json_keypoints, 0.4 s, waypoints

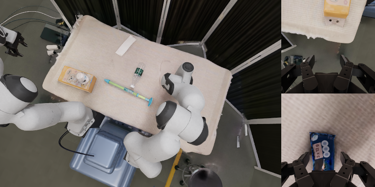R 549 -276 21, -1 0 -100, -60 80 0, 71. L 218 699 302, 0 0 -100, -97 -24 0, 60. Camera 126 -178 1204, 18 9 -98, 44 -90 0
{"right": {"points": [549.9, -275.3, 140.5, 575.9, -312.3, 20.3, 521.4, -239.2, 20.7]}, "left": {"points": [218.0, 699.4, 421.9, 179.0, 689.2, 302.0, 256.5, 708.5, 301.8]}}

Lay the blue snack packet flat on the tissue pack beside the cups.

{"right": {"points": [554.8, -276.3, 134.8, 575.4, -304.2, 14.9, 534.8, -248.5, 14.8]}, "left": {"points": [218.1, 699.2, 422.1, 179.5, 689.5, 302.1, 257.1, 708.8, 302.2]}}
